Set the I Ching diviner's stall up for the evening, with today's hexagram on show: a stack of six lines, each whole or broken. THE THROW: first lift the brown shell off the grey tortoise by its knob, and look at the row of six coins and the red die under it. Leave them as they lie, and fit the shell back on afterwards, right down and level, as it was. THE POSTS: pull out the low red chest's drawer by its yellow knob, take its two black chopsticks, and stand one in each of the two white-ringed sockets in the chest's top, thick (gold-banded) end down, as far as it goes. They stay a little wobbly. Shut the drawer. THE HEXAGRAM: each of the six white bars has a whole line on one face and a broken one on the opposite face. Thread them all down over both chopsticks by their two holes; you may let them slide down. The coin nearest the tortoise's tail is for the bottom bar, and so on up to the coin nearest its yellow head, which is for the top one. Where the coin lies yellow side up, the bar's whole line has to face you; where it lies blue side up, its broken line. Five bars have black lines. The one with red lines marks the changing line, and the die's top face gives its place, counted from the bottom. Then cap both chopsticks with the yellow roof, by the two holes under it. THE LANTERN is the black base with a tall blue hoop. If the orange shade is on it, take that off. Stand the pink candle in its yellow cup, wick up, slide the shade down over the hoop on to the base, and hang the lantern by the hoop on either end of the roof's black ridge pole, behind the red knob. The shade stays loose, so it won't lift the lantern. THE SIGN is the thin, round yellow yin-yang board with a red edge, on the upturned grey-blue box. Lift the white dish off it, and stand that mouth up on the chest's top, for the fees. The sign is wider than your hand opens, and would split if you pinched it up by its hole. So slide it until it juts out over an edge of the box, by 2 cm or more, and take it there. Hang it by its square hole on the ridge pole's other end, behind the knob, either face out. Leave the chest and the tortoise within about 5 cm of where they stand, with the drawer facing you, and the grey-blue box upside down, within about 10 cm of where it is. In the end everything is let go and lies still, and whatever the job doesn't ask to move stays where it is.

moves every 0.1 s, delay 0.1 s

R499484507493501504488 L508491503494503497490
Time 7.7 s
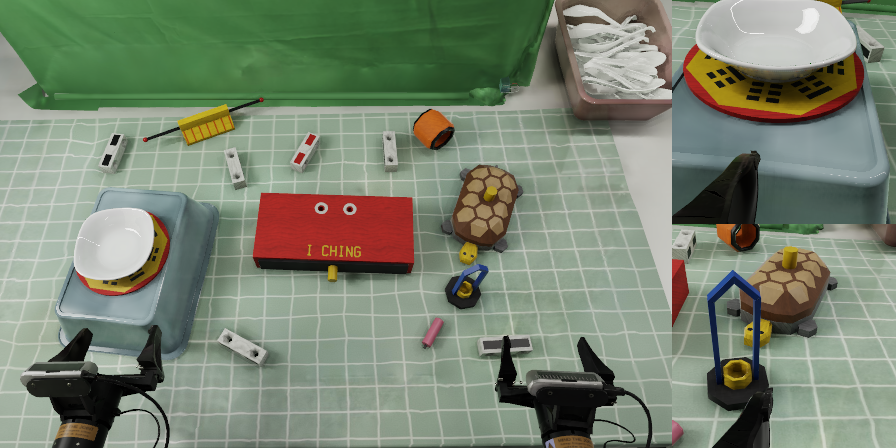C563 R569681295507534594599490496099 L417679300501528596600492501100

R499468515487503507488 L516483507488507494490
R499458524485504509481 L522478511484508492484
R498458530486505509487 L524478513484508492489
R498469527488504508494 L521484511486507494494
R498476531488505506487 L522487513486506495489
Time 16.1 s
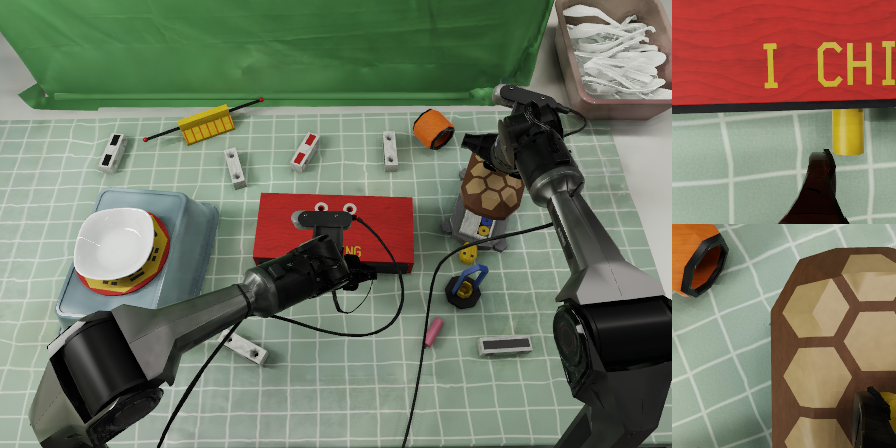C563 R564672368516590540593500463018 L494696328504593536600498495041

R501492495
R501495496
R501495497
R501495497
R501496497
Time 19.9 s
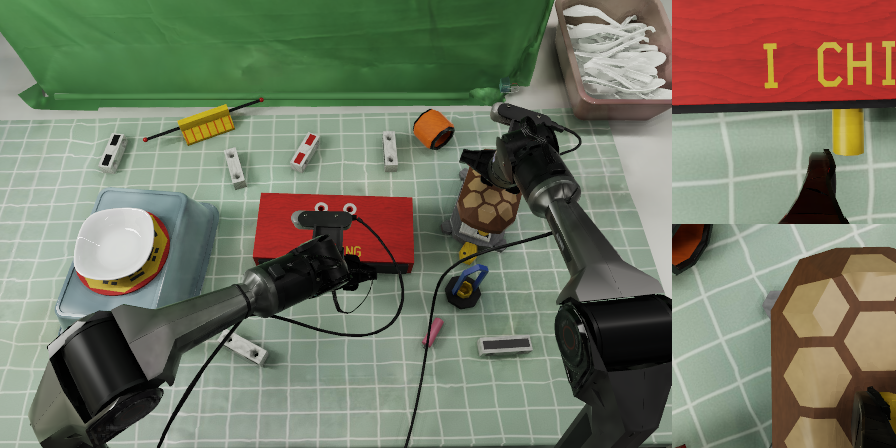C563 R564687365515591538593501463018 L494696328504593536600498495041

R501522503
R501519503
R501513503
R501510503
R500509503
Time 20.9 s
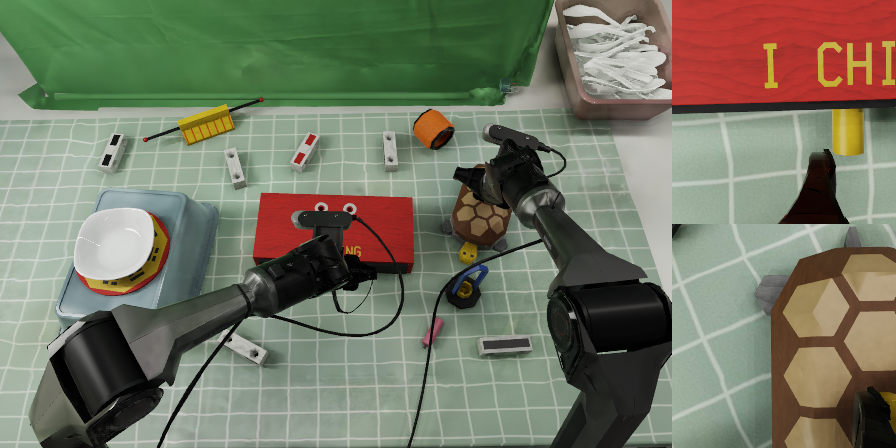C563 R565697366515591538593501462018 L494696328504593536600498495041

R500507501
R500505501
R500504501
R500504501
R500503500
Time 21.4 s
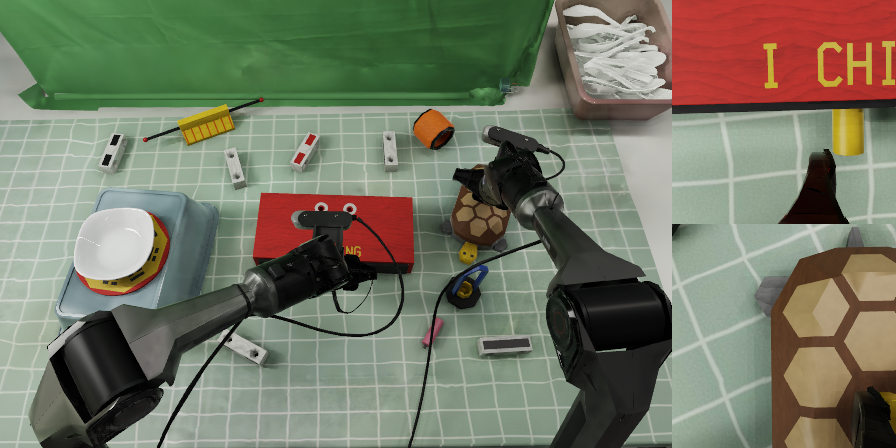C563 R565698366515591539593501462018 L494696328504593536600498495041

R500503500
R500503500
R500503500
R500503500
R499503499
R499503499
R499502499
R500502499
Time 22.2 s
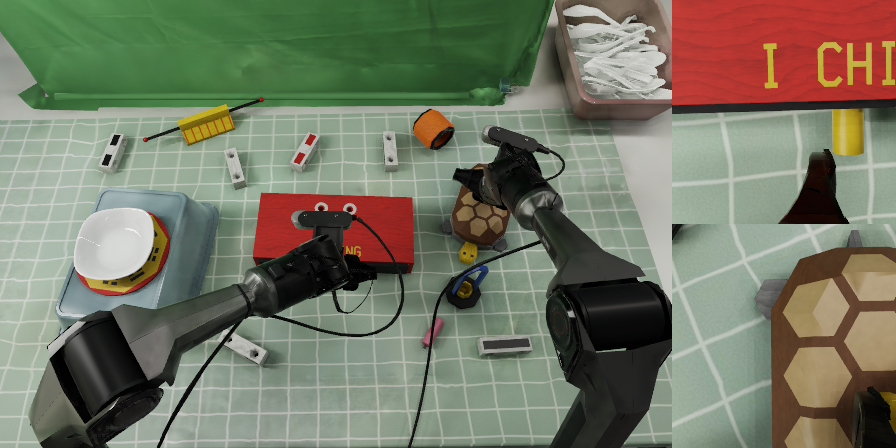C563 R565698366515590540593501462018 L494696328504593536600498495041

R500502499
R500502499499500501521 L499511502500499502500
R500502500499500500521 L498522503499499503500
R500501500499500500517 L498527505
R500497500 L499526506
R499489497 L499521507
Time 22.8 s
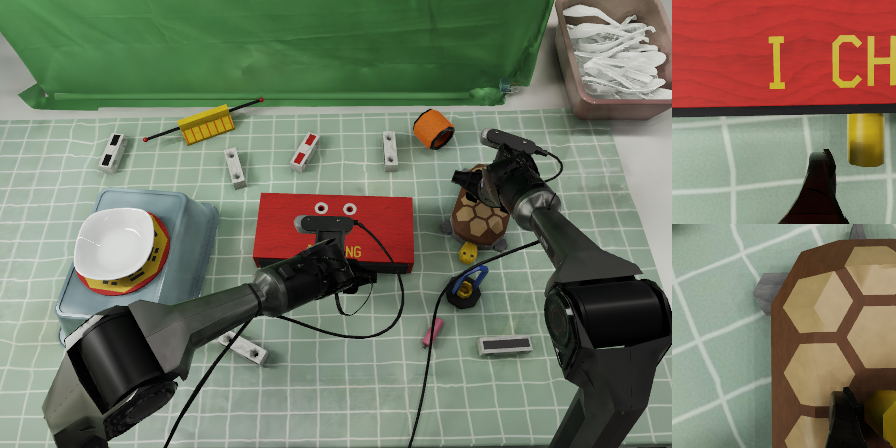C563 R565700366515591539593501462038 L494703329500594534600502495041

R498484494 L498516507
R498480493 L497512506
R498483494 L497508504
R498485494 L497505503
R498486495 L497503502
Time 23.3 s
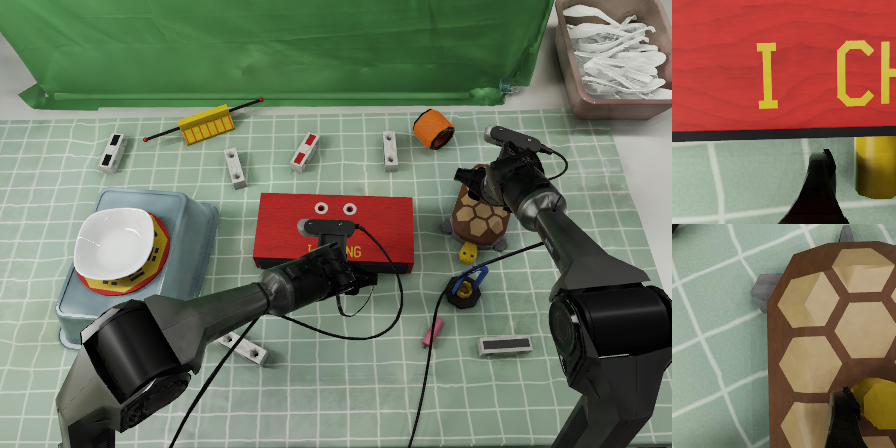C563 R565696365515591539592501461038 L494707330500594535600502495041

R497486494 L497503502
R497486494 L497502502
R497486494 L497502502
R497486494 L497502502
R497488495 L498502501
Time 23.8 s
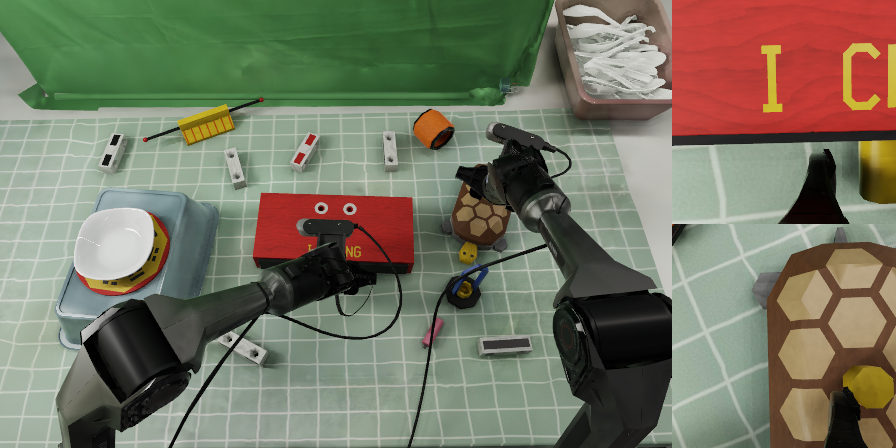C563 R564692363515591539592501461038 L493708330500594535600501495041

R498491496
R498493498
R498493498 L500500500500500500460
R498494498 L500500500500500500460
R498494498 L500500500500500500474
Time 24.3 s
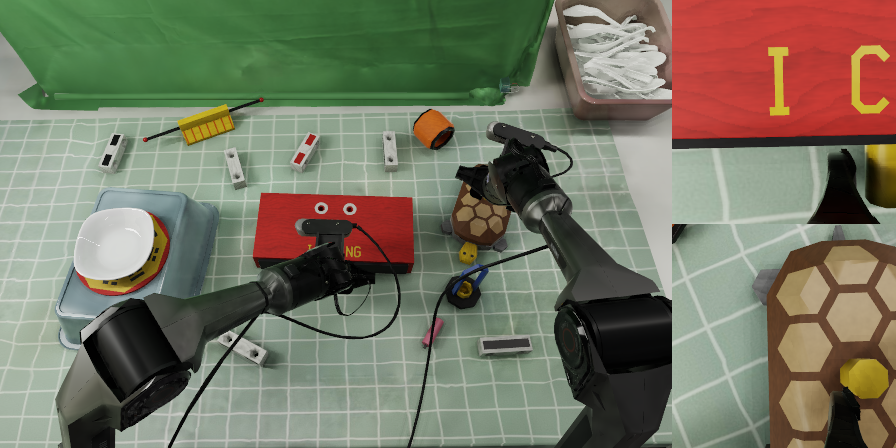C563 R564691363515591539592501461038 L494708331501594535600501495016

R498495499 L499500500500500501485
R499496500 L499500500500500501485
R500498500 L499500500500500501485
R500498501
R500498502
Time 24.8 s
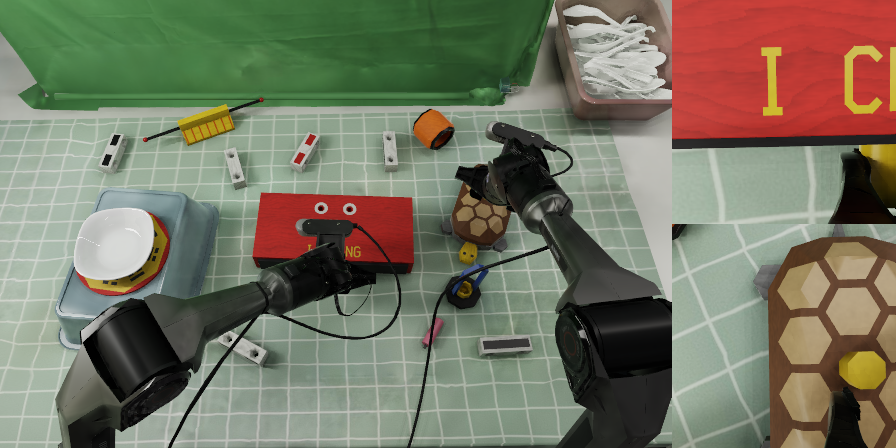C563 R564690362515591539592501462038 L494708331501594535600501495016

hold
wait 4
L500500487
L499500476
L498501473
L498501471
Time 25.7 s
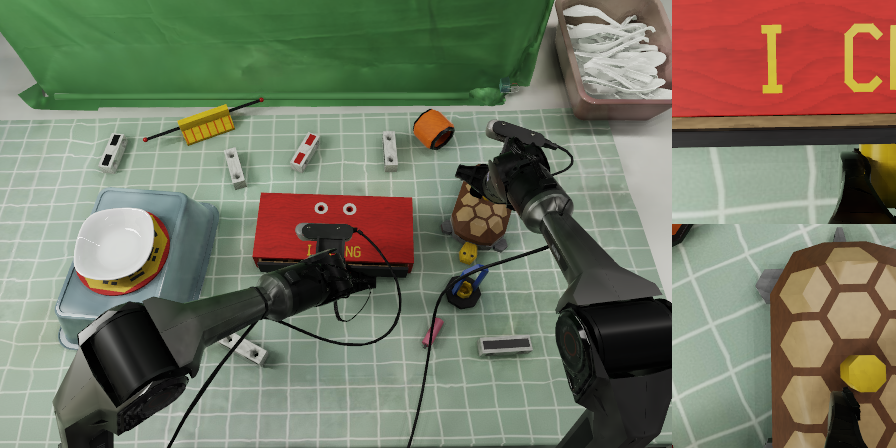C563 R564690362515591539592501462038 L494708327501593536600501496016

L499500473
L499500475
L499500478
L499500482
L499500484
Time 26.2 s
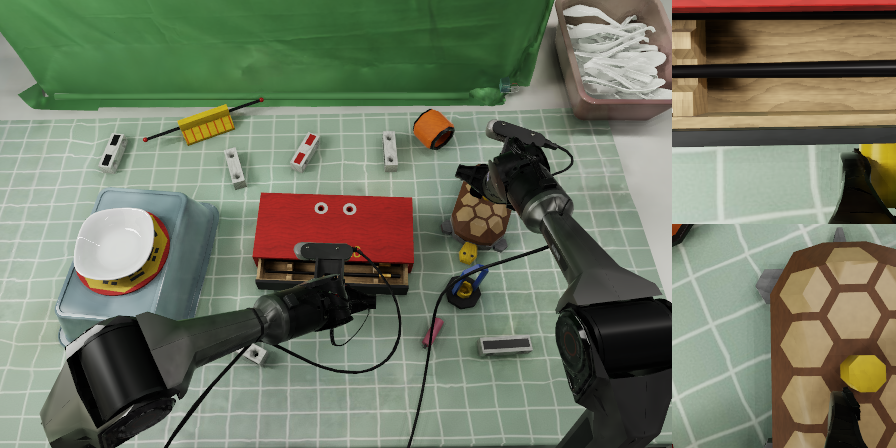C563 R564690362515591539592501462038 L493708320501593536600501496016

L499500485
L499500484
L499500484
L499500484
L499500487
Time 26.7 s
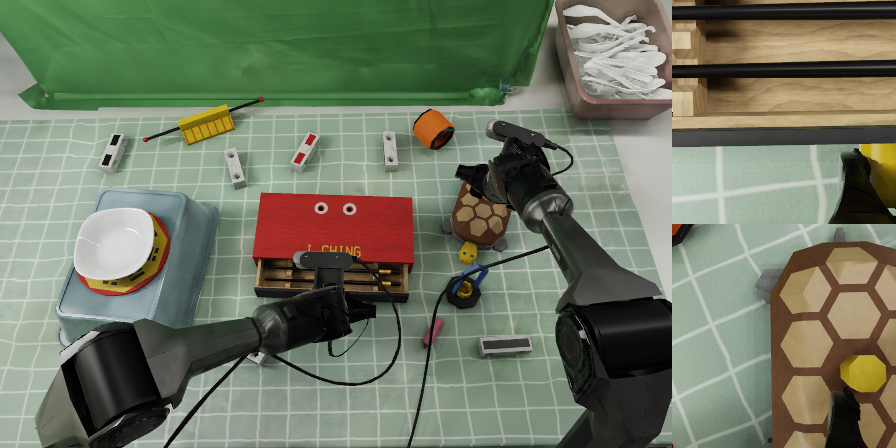C563 R564690362515591539592501462038 L493708317500593536600501496016

L499500490
L499500492
L499500493
L499500494
L499500496
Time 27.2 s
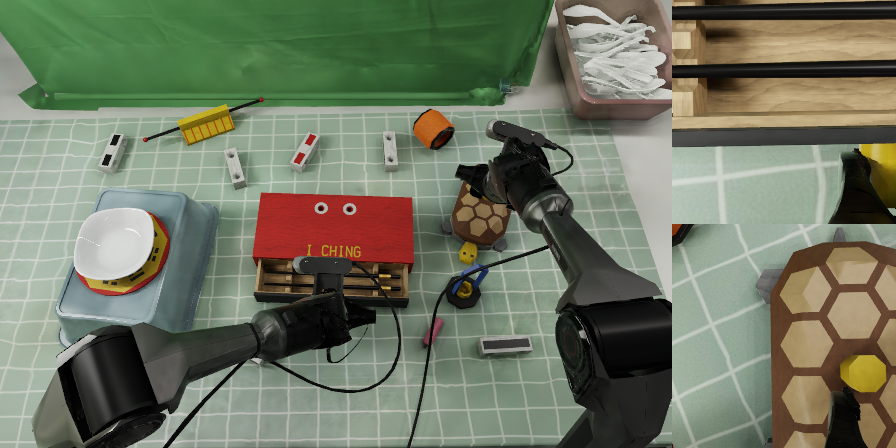C563 R564690362515591539592501462038 L493708315501593536600501496016

L500500498
hold
hold
L499500499499500500522
L500500499499500500522
L500500500499500500517
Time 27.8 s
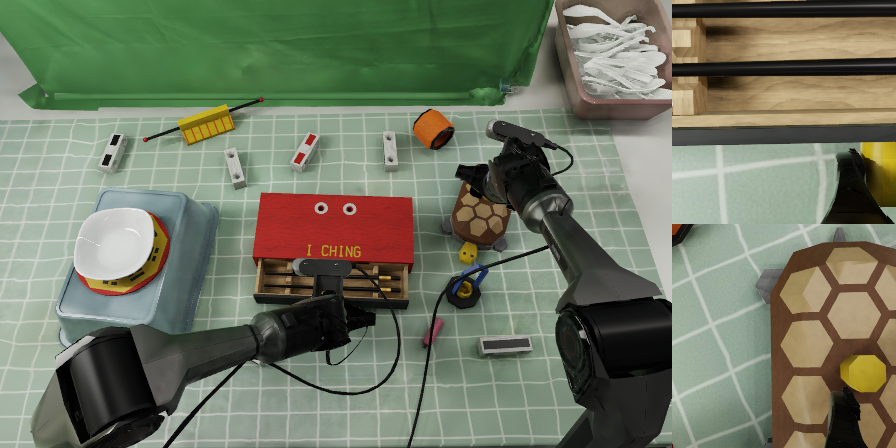C563 R564690362515591539592501462038 L492709313500594535600501495034

L502497503
L502497504
L502497504
L502497503
L502498502
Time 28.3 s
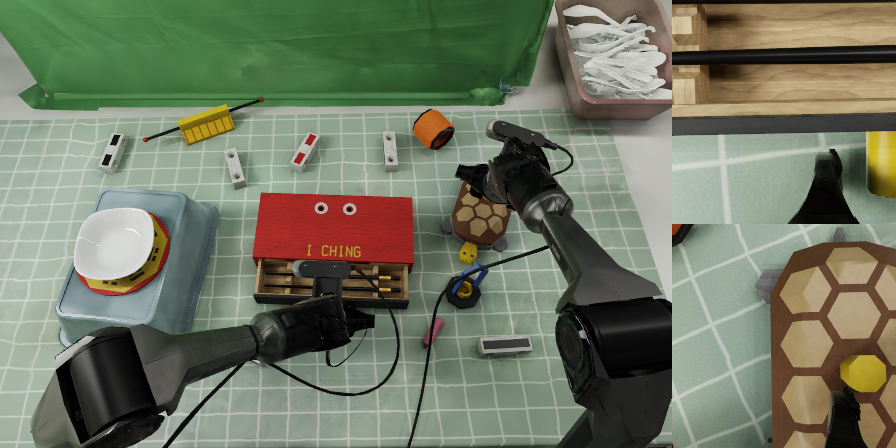C563 R564690362515591539592501462038 L493709313500594534600501495036

L501499502
L500485497
L500472491500499499500
L499469490498495498500
L500473490496492497500
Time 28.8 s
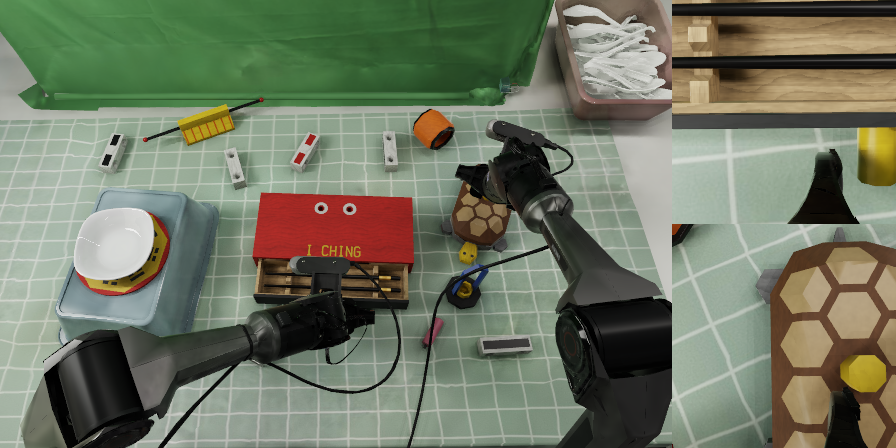C563 R564690362515591539592501462038 L492702313501594535600500498036

L499484495493487495496
L498491499491484494500
L497495503490481493494
L497496505489479492500
L497496505489478492495
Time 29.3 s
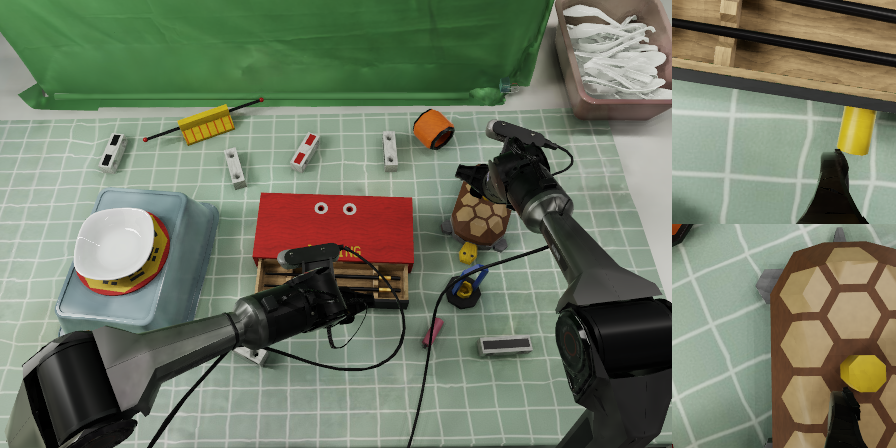C563 R564690362515591539592501462038 L492696313502597525598493519030

L498498504489478492500
L498499504489478493495
L498500504488478493500
L498500504488478493494
L498501504488478493500
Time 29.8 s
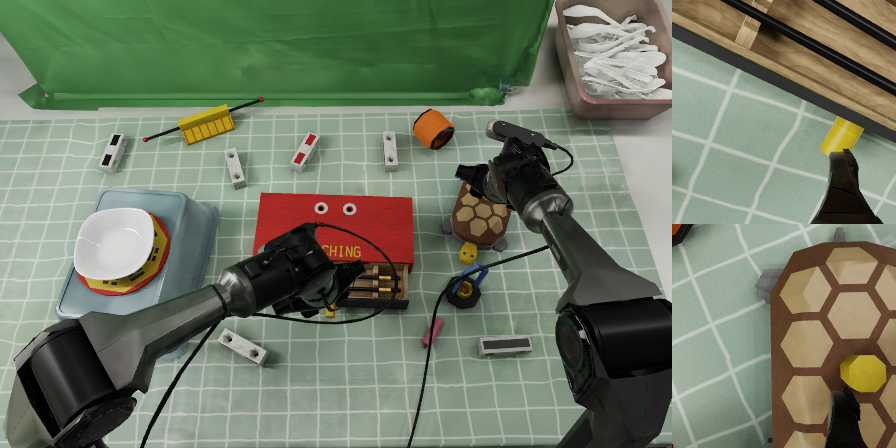C563 R564690362515591539592501462038 L491693316508599513587487548023

L499501504488478493495
L499502504488478493500
L499502504488478493495
L499502504487478493500
L499503505487478493500
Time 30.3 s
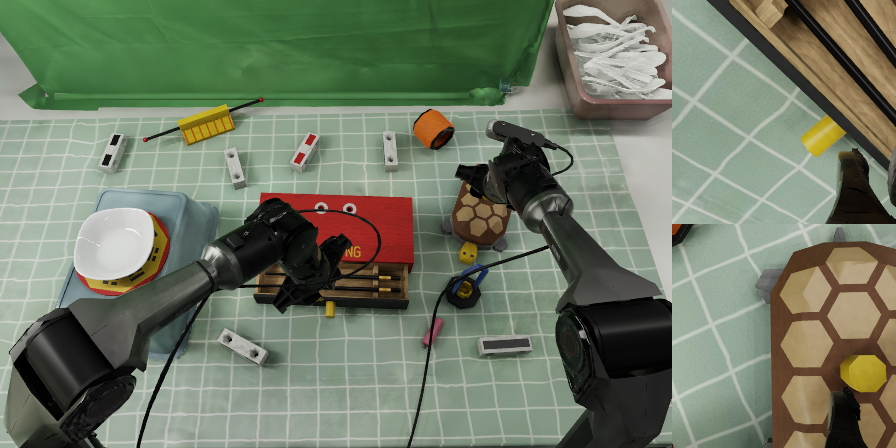C563 R564690362515591539592501462038 L490691320517599501564488576016

L499504505487478493500
L500506505488479493500
L500506505488479492500
L500508505488478492500
L500510505488478492500
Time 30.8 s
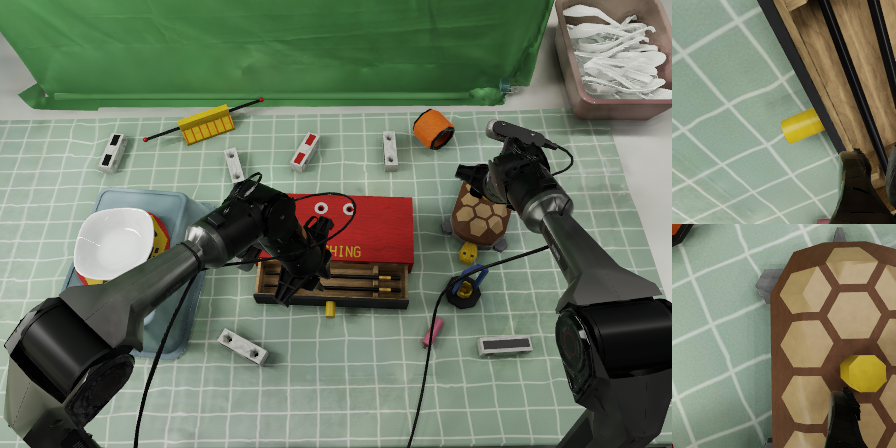C563 R564690362515591539592501462038 L489691322527596494542494591016

L499514504487478493500
L500515505489480494500
L500514504491484495500
L500514503492486496500
L500514503492486496500
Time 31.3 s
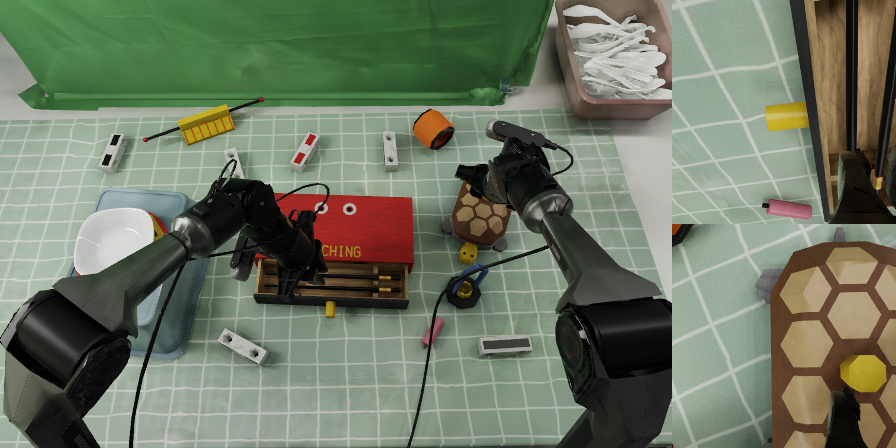C563 R564690362515591539592501462038 L488693324538592490517504598016

L500515503492486496500
L500514502493488497500
L500512500495492498500
L500510499496496499500
L500509499497497500500
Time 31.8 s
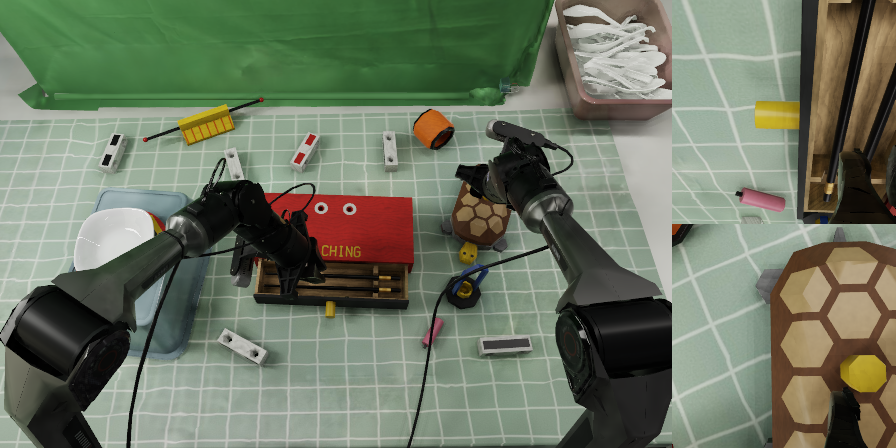C563 R564690362515591539592501462038 L488695325542590490507508599016

L500508499498498500500
L500508499
L500507499
L500504499
L500502499
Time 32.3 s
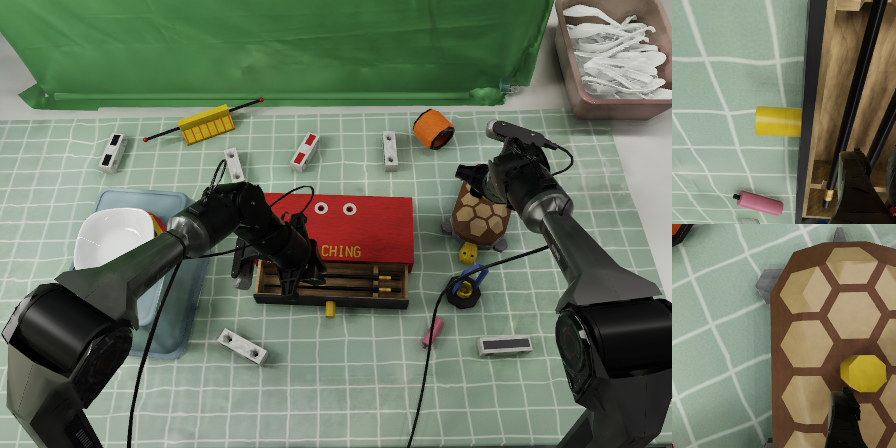C563 R564690362515591539592501462038 L488697325542590489506510599016

hold
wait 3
L504507499
L508514498
L509516498500499501500
L510515497
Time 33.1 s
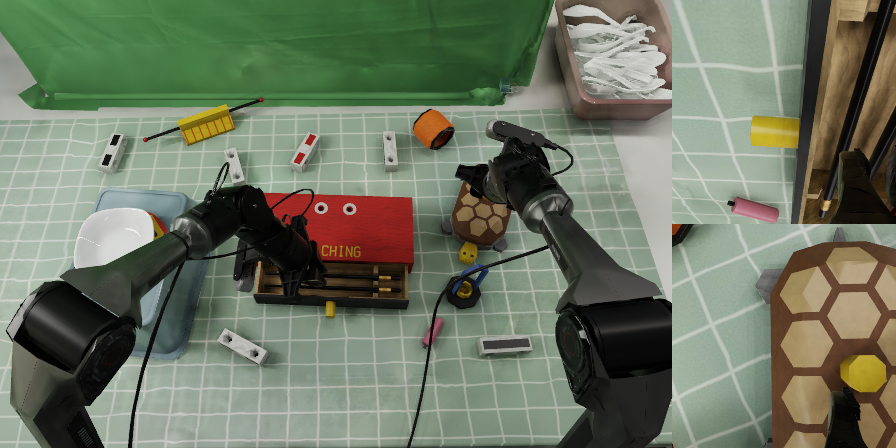C563 R564690362515591539592501462038 L489700325542590489504510599016

L509512496
L508510497
L507509497
L506506497
L506506497
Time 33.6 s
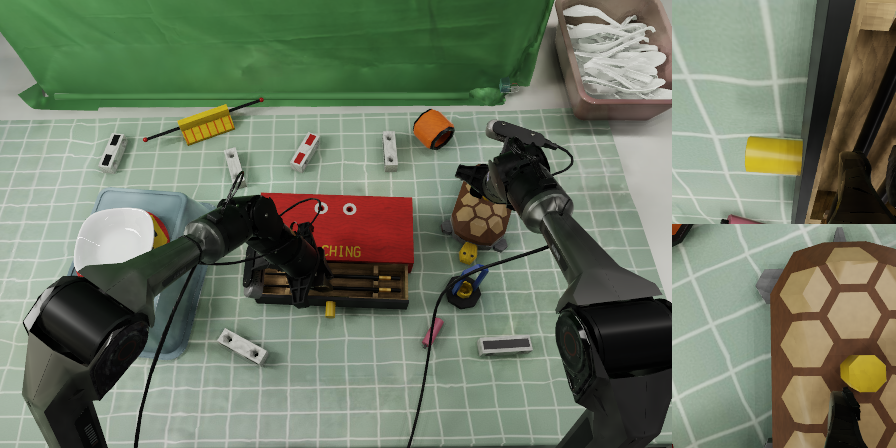C563 R564690362515591539592501462038 L491705325542590490503510599016

L506507497
L506508497
L505505497
L504502497
L503501497
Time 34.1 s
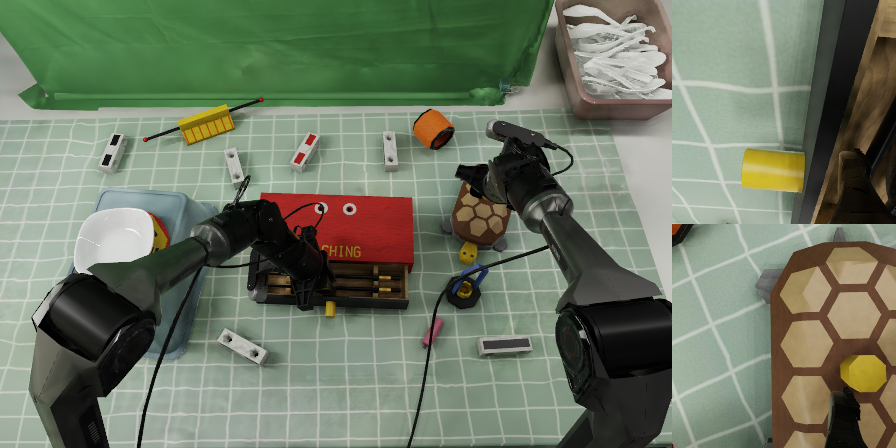C563 R564690362515591539592501462038 L492707325542590490502511599016

L503500497
L503500497
L502500498
L501500499501501500484
L500500500501501500484
L500500500500501500495
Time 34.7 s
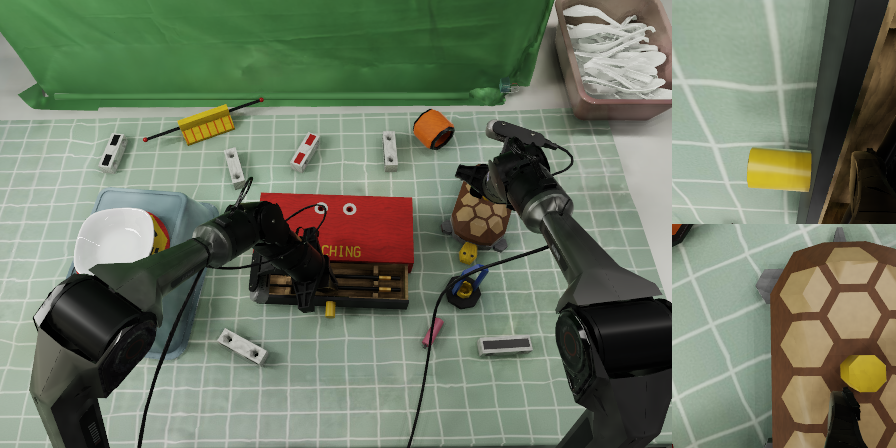C563 R564690362515591539592501462038 L493707324542590489504510599005

hold
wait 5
L500486501
L500472501502500500496
L500466502505504500496
L500463504508507500496
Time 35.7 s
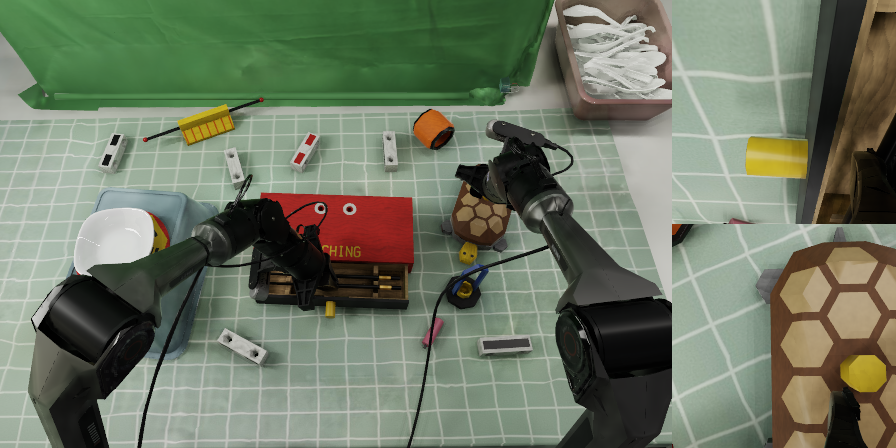C563 R564690362515591539592501462038 L493703325542590491505508600005

L501470506512511500496
L502476508515515500496
L502480510518517500496
L503480512519518500496
L504479514520519500496
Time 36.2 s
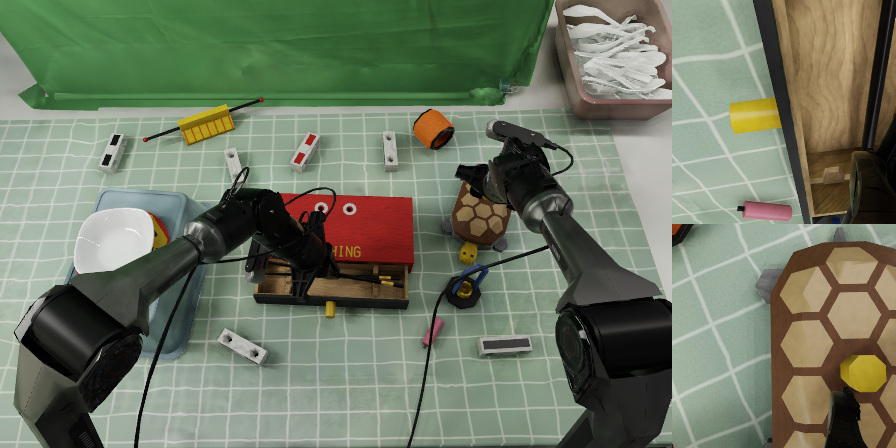C563 R564690362515591539592501462038 L494696327540592498523492597005

L505478517521519499496
L506477518522519499496
L506476518522518499496
L506475518522518499496
L506474518522518499496
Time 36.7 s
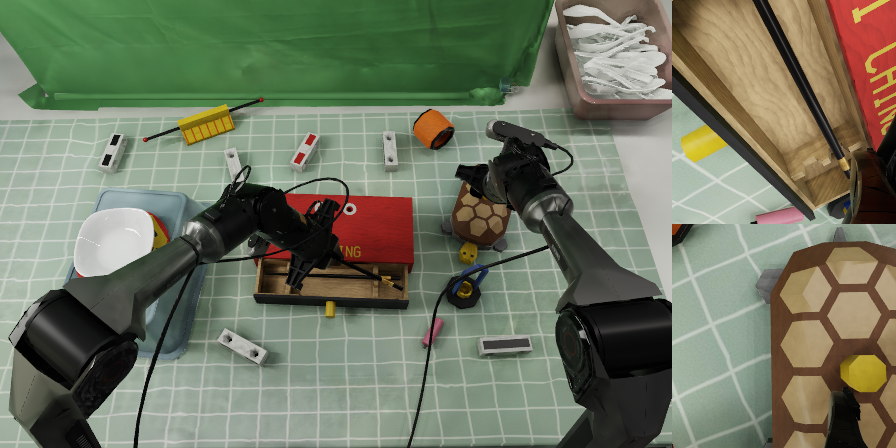C563 R564690362515591539592501462038 L496691334542590511549467581005

L506474518522519499496
L507473519522519499496
L507473519522519499496
L507472519522518499496
L506472519522518498496
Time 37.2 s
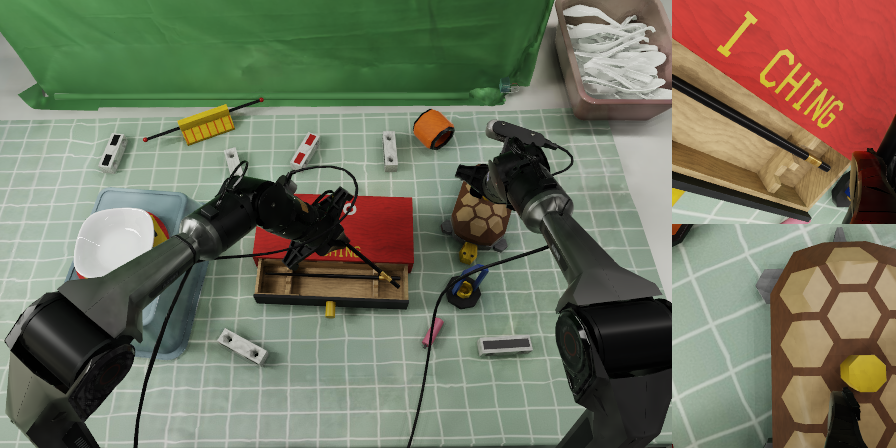C563 R564690362515591539592501462038 L499686339547586520566451557005

L506471519522517498496
L506471519522517498496
L505470520522517498496
L505470520522517498496
L505470520522517498496
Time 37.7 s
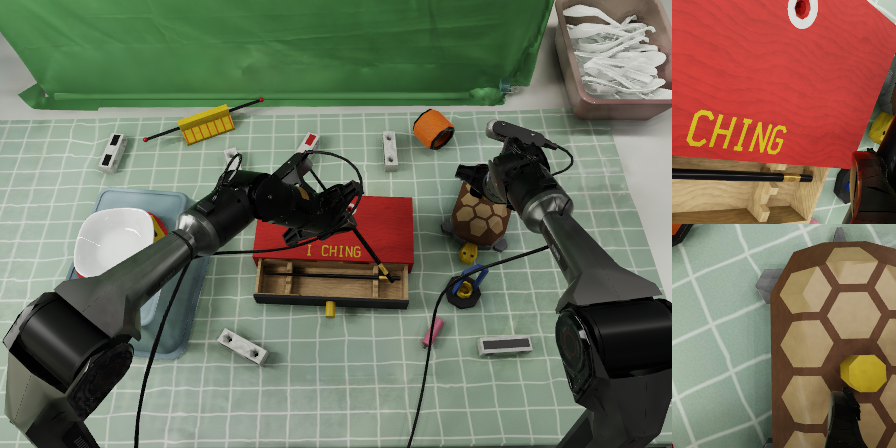C563 R564690362515591539592501462038 L502679345554579527576440524005

L504472519521517498496
L504474519521517498496
L504476518521517498496
L504479518521517499496
L503481517521517499496
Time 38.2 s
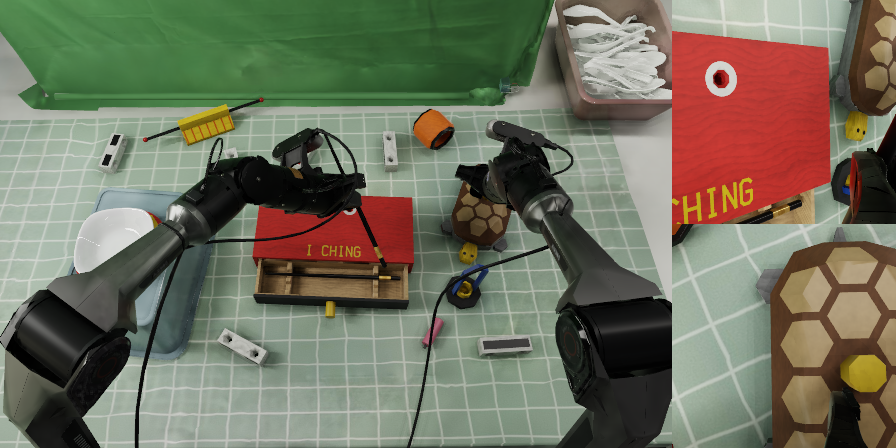C563 R564690362515591539592501462038 L504672351564570531576436488005

L503482516520517499496
L502482515520517499496
L502483514520517499496
L502485512520517499496
L501486510519518499496
